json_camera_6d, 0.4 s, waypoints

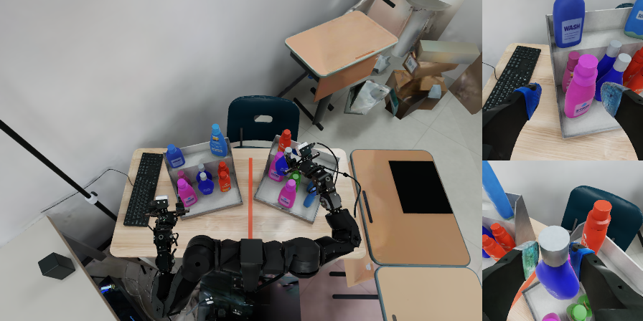R 192 -33 1128, -48 -52 71, 86 -45 25, 28. L -288 146 1129, -10 -63 77, 99 -9 5, 60. Camera 1345, -2 -51 -86
{"right": {"position": [0.192, -0.033, 1.128], "rotation": [-0.187, -0.728, -0.659, 0.856, -0.450, 0.254], "gripper": 0.028}, "left": {"position": [-0.288, 0.146, 1.129], "rotation": [-0.044, -0.772, -0.634, 0.994, -0.094, 0.046], "gripper": 0.060}}

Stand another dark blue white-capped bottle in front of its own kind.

{"right": {"position": [0.051, 0.031, 1.153], "rotation": [-0.232, -0.712, -0.663, 0.785, -0.539, 0.304], "gripper": 0.000}, "left": {"position": [-0.288, 0.146, 1.128], "rotation": [-0.043, -0.772, -0.634, 0.994, -0.094, 0.046], "gripper": 0.060}}
